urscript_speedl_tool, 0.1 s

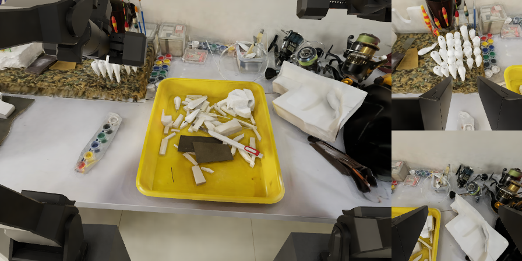R 257 216 501, 0 63 77, 100 1 -1, 86. L -183 328 539, -3 64 77, 99 10 -5, 28. Camera 498, 2 73 69, 100 -2 0

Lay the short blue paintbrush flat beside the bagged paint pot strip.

speedl(in_tool([0.000, 0.000, 0.000, 0.00, 0.00, 0.00]), a=5) # right
rq_move(0) # right
speedl(in_tool([0.001, -0.005, 0.008, 0.02, 0.00, -0.04]), a=5) # left
rq_move(167) # left
